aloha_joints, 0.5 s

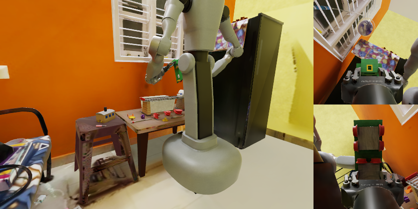R joints -72 47 -22 79 55 25 -65, 181 -14 374, 8 99 11, 87 -1 -50, 60. L joints 87 -61 -11 -84 -57 -10 79, 247 22 487, 20 -90 39, -87 3 50, 48. Camera -814 885 450, 81 -53 -25, -54 -84 1
[1.523, -1.056, -0.184, -1.471, -0.992, -0.175, 1.372, 0.47, -1.265, 0.819, -0.383, 1.378, 0.957, 0.431, -1.133, 0.59]

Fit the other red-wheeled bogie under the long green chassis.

[1.523, -1.056, -0.185, -1.471, -0.992, -0.175, 1.372, 0.03, -1.264, 0.825, -0.385, 1.379, 0.953, 0.429, -1.126, 0.19]
